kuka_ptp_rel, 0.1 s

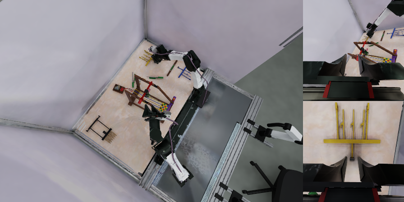R joints -12 123 84 -10 -7 -10, 517 -397 25, 65 -1 -76, 0 -100 1, 37. L joints -21 55 82 -28 34 35, 244 128 475, 58 -82 -2, -68 -46 -57, 39. Camera 128 300 1298, 15 -24 -96, -84 -54 1

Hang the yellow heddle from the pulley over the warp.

R: GRIP(36.8)
L: PTP_REL {A1 -0.02, A2 -0.02, A3 0.05, A4 -0.13, A5 -0.04, A6 0.00}
L: GRIP(38.3)
